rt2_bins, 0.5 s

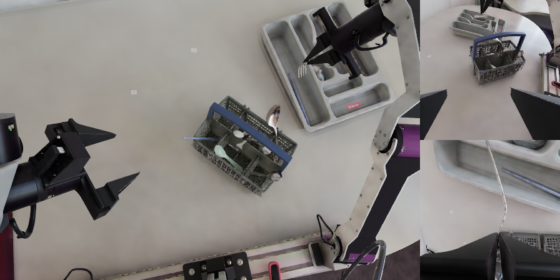R 451 -313 179, 9 50 -86, -87 -39 -31, 3. L 273 125 293, 28 -65 -70, -92 -40 1, 87. Camera 151 -11 761, 25 -5 -97, -19 -98 0

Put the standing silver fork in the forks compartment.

0 142 92 110 86 103 183 255 128 128 128 128 128 128 0
